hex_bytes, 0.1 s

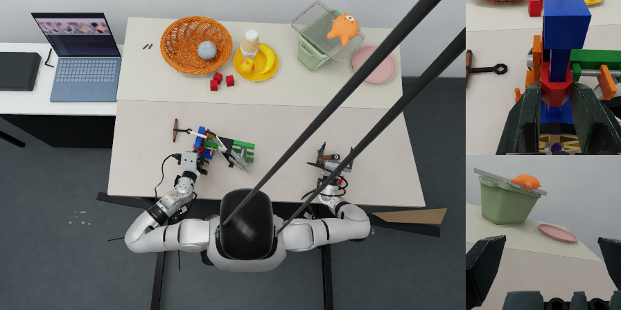R 364 928 331, 26 -19 95, 91 -28 -31, 81. L -110 963 326, 24 35 91, 97 -6 -23, 22. Camera 1046, 1 95 31, 100 -1 0

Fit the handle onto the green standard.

7CE7FD8026A77758BB006800800800800800800FFF
